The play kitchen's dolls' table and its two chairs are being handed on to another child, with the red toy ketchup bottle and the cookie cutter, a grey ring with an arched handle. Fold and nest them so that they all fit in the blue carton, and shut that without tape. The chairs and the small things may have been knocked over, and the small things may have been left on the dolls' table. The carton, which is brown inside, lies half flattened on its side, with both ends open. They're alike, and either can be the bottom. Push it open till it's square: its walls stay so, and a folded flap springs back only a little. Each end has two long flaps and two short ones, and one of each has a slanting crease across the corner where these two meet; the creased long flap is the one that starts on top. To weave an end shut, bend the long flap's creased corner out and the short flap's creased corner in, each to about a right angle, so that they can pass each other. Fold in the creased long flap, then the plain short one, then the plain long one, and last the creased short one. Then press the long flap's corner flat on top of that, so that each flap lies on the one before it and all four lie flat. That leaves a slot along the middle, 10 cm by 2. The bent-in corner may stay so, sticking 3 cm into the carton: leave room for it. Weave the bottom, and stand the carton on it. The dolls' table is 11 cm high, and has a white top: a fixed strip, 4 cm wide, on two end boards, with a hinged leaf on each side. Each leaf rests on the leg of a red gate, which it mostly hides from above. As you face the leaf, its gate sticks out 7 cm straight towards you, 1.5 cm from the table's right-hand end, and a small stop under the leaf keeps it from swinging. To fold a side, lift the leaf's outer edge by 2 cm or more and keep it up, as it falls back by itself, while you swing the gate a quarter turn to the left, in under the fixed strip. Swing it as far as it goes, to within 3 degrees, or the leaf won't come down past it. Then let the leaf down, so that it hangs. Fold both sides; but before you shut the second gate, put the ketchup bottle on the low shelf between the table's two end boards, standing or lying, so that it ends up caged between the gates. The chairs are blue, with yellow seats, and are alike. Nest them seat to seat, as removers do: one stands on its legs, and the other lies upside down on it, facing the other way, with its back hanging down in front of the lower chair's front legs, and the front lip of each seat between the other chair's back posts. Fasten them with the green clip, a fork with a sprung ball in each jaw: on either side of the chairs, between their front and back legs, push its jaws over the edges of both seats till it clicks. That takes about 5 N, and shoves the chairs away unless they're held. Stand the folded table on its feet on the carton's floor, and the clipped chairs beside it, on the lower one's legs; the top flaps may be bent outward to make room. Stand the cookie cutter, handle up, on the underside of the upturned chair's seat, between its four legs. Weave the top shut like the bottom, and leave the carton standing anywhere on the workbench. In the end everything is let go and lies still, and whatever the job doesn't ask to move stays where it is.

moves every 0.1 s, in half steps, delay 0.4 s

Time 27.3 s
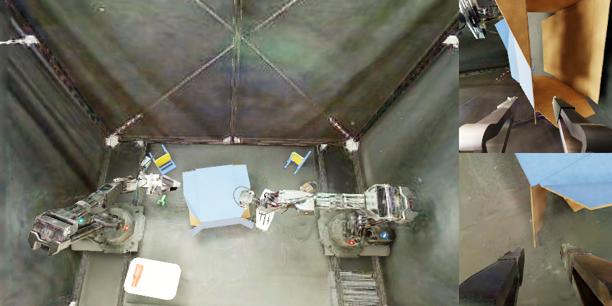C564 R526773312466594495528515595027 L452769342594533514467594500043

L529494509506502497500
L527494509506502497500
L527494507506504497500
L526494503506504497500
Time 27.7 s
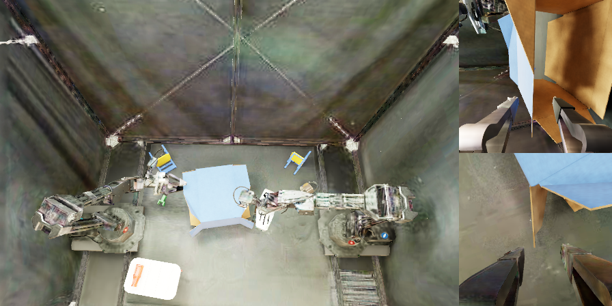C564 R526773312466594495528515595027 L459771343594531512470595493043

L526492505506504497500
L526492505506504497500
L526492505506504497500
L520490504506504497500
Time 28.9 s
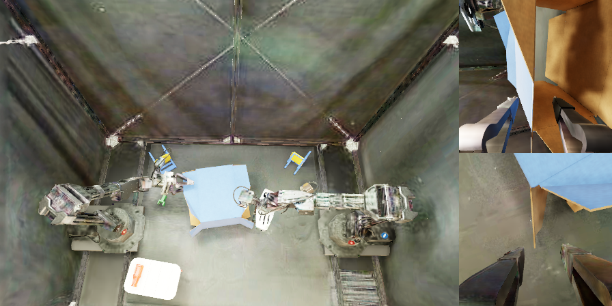C564 R526773312466594496528515595027 L465773345594531513470595493043

hold
hold
hold
hold
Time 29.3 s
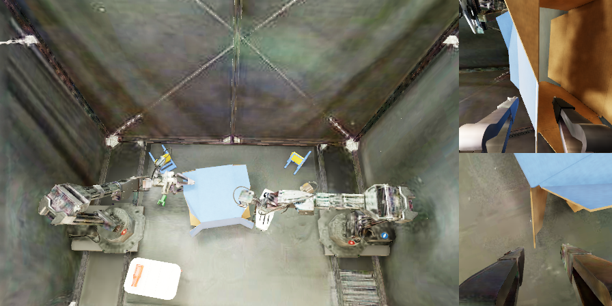C564 R526773312466594496528515595027 L466772345595530512470595495043

L500498500500500498460
L500500500502500500460
L498500500500500500471
L498502498500500500491
hold
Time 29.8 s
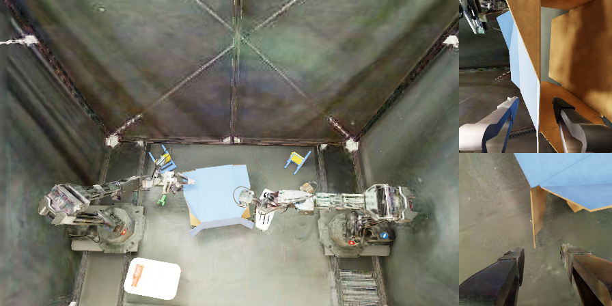C564 R526773312466594496528515595027 L466772345595530513471595495036

hold
hold
hold
hold
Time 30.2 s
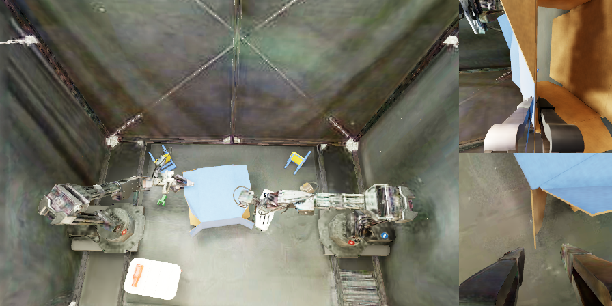C564 R526773312466594496528515595027 L466772345595529513471596496003

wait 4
R503502494504502502500
R503504490506504503500
R504506484508502503500
R504502480508500503500
R505502486506500503500
R505500492
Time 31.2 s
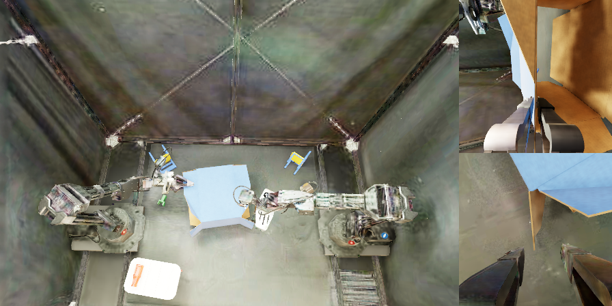C564 R526773312466594497530514594027 L466772345595529513471596496003

R505498494
R506498497
R504498496
R505498494
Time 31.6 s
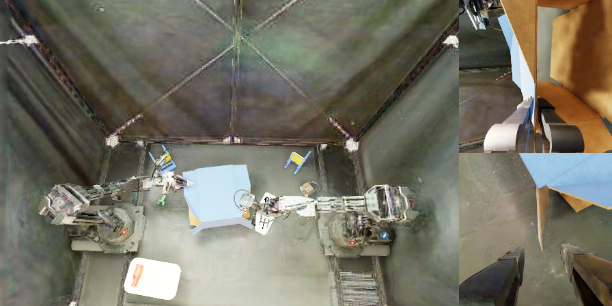C564 R526774310465594501532511594027 L466772345595529513471596496003

R503498494
hold
hold
hold
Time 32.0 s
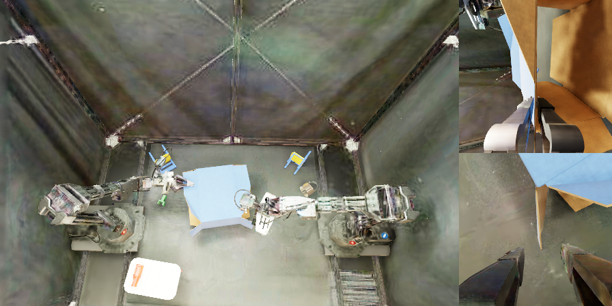C564 R526773310464593501532511594027 L466772345595529513471596496003

hold
R498510502489492505500
R496516502477486512500
R491524507479492510500
R491526509485500506500
R490530503492500501500
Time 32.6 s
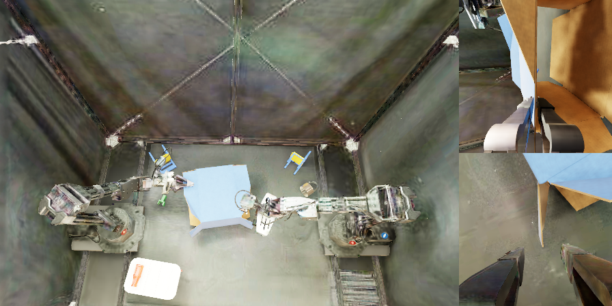C564 R526774309464593500530512595027 L466772345595529513471596496003

R494526501
R496522504
R494522503
R494524503
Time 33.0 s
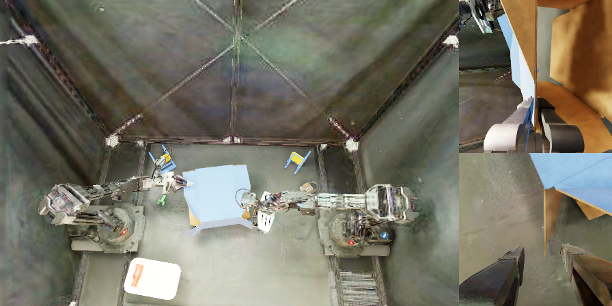C564 R525776309459590489523522595027 L466772345595529513471596496003

R494524503
R496524504
R496518502
R498512502
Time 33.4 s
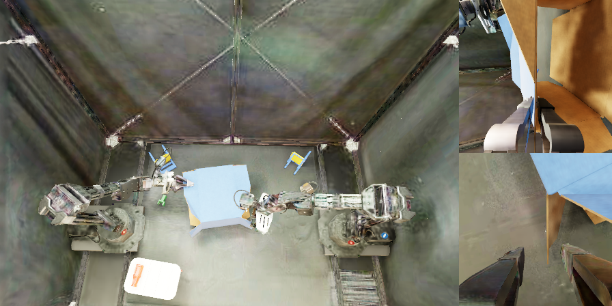C564 R524779309459590488523524594027 L466772345595529513471596496003

R500510502
R502510502
R500508500
R500508500
